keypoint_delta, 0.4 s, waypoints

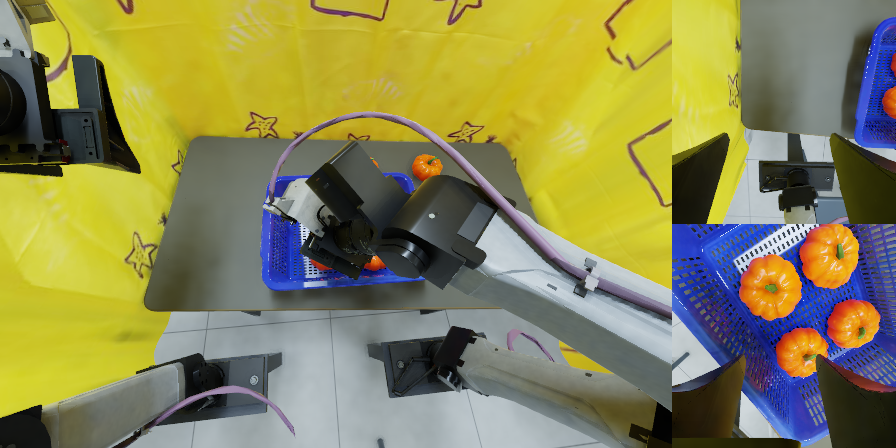R 36 415 156, -34 88 33, 40 -18 90, 61. L -286 247 193, -6 86 50, 99 1 10, 87. Camera 564, 4 90 43, 100 -5 0

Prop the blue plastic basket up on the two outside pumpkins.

R523498449527507479453501469 L500500500500499500500500500
